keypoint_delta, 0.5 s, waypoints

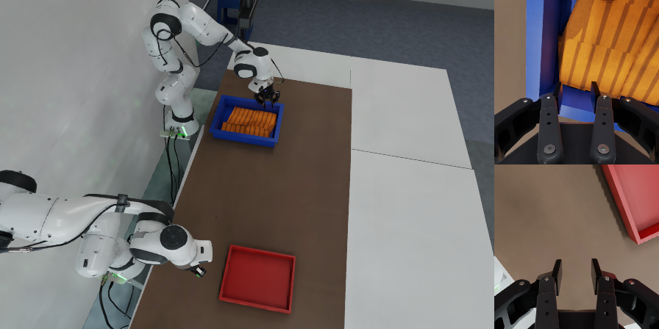R -192 1103 251, 0 100 0, 79 0 -61, 37. L 126 1167 1126, 18 98 -2, -98 18 3, 38. Camera 1270, 1 84 54, 100 -1 0

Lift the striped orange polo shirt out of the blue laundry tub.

R500500500496500503503500498 L441490445496499496476505549
